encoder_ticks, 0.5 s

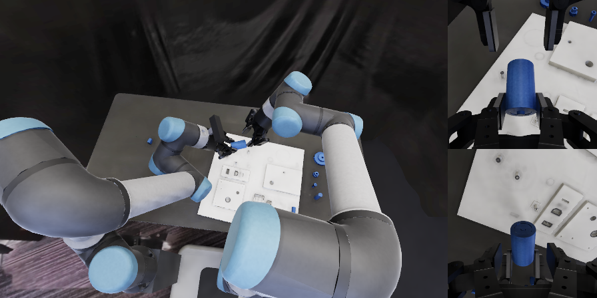R joints -190 -84 108 -101 -69 58, 476 -105 177, -15 39 -91, -94 -34 1, 47. L joints -217 -76 132 -186 -113 25, 456 -46 137, 23 -67 -71, -94 -33 0, 31. Camera 40 -42 951, 44 3 -90, 10 -100 2
-114,1092,3280,902,1268,2704,47,-422,1184,3554,-71,763,2333,31

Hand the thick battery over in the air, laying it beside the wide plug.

-115,1090,3278,902,1267,2703,47,-410,1197,3571,-104,792,2303,0
